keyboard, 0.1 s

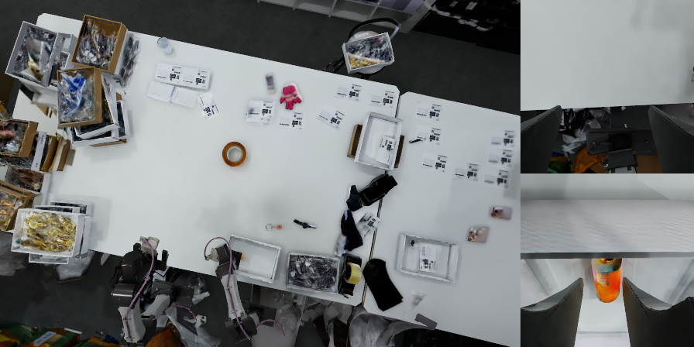R -122 1478 -372, -1 100 0, 25 0 97, 39. L -453 1196 -281, 13 88 46, 97 -1 -25, 87. Camera 1503, 0 100 5, 100 0 0

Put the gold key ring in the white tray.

R> d2 r11 w2
